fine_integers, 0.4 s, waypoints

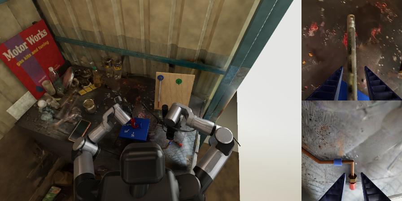R 355 -228 46, 0 -4 -100, 80 -60 2, 30. L 583 82 88, 69 -5 -72, 30 -89 34, 43. Camera -115 -40 1040, 63 -4 -78, -6 -100 0
35485,-22768,4623,27794,13885,-267,3003,58335,8191,8812,26614,6075,10532,4317

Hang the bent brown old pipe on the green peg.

35353,-22832,4044,27916,13816,-165,1964,58335,8201,8813,26605,6066,10548,4444
